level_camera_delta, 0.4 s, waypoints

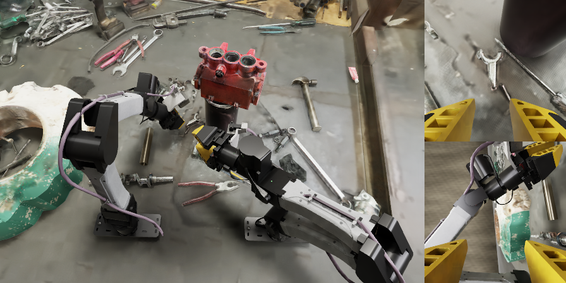R -35 624 375, -80 15 58, 10 99 -11, 57. L -120 781 565, 55 78 31, 53 -4 -84, 34. Camera 854, 0 86 51, 100 0 0

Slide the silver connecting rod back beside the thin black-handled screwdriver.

R500500500500499500501 L500487500505503499501
